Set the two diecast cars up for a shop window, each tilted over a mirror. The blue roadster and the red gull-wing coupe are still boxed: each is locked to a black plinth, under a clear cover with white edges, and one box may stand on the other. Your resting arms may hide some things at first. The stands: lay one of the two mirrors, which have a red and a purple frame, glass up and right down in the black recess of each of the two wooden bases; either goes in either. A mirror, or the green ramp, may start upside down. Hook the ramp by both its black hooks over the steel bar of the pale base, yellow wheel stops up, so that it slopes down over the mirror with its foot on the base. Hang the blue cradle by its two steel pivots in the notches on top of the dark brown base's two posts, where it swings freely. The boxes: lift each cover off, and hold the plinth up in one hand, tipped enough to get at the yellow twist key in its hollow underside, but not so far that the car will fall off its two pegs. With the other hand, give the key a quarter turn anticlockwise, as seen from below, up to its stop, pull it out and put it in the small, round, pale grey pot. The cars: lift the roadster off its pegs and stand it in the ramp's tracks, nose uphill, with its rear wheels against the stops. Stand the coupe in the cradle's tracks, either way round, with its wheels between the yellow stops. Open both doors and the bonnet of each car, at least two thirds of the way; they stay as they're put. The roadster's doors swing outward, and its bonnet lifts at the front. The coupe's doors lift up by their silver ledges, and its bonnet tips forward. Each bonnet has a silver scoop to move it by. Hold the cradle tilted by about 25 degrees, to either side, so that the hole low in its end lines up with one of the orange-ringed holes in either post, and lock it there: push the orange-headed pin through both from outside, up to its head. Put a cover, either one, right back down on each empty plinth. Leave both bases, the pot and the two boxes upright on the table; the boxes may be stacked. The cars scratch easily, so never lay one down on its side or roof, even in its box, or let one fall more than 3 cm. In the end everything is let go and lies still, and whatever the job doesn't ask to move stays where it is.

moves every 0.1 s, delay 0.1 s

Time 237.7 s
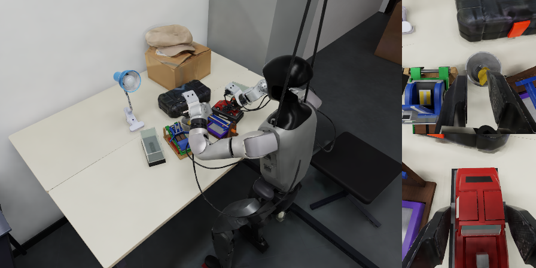C545 R528730527441572537554501584058e599695501 L483715496463567564587501549021e499689422

R498479501 L499493496
R498478500 L502499500
R498480500 Le503506502
R496479487497502505490 Le503506503
R494478474495504510490 L498501499
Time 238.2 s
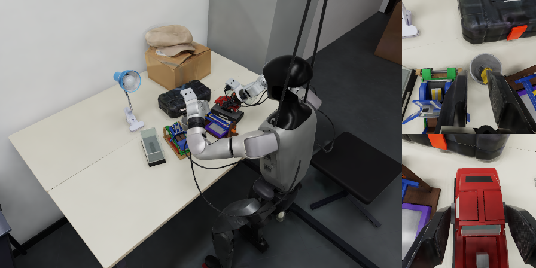C545 R528723527441572538555501584058e599693503 L482712495465567565588499548021e498687421

R491476464492505513490 L497501498
R496487474494503509490 L500502499
R496485477493504508490e494516490 L501502499
R495482475493504509490e490518489
R492477467491504511490
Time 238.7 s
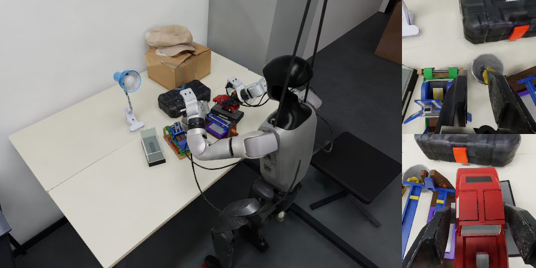C545 R524714515433565536558516580058e598697500 L481712494464567565587500548021e499688421

R498485479494503506490
R492499479492504507490
R488509480491505507490
R486512478491505508490 Le503505504
R491511485494504505490 Le503505504
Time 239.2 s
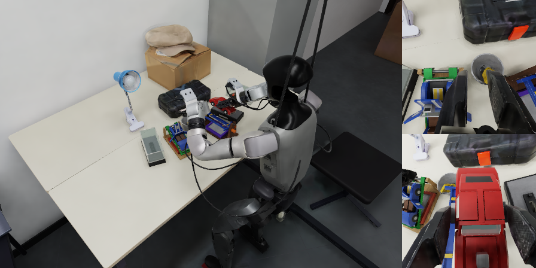C545 R520709505426559533559533574058e593704495 L482712494464567565588500548021e499688421

R493513489494501501490
R495515491494499498490 L498499499
R496517492494498496490
R496515492495498497490
R496513492495498498490
